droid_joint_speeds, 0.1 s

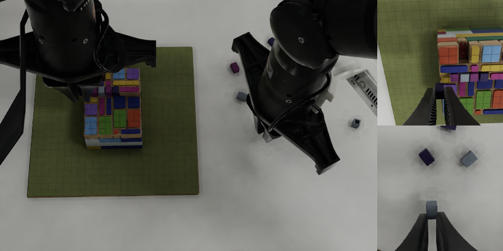R joints 36 107 -58 -3 42 101, 258 -117 45, 1 2 -100, -89 -46 -1, 6. L joints -36 112 -74 1 57 -36, 296 92 76, -2 0 -100, 0 -100 0, 6. Camera -22 14 680, 41 -6 -91, -4 -100 4

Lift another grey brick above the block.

[-0.01, 0.00, -0.01, 0.00, 0.02, -0.01, 0.99, 0.00, 0.00, 0.00, 0.00, 0.00, 0.00, 0.98]
